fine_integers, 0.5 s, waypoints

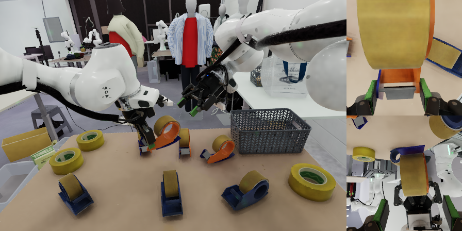R 549 -67 265, -41 72 -57, -84 -54 -8, 73. L 467 72 189, 19 -14 -97, -84 -54 -8, 54. Camera -93 -56 569, 89 5 -45, 2 -100 -7
54859,-6712,26487,-21351,11098,10672,7288,46678,7228,18905,26971,-14963,3671,5429

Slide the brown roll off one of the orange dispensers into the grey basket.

53459,-3871,24210,-21280,10915,10906,6389,46739,7116,18924,26949,-14960,3670,1409
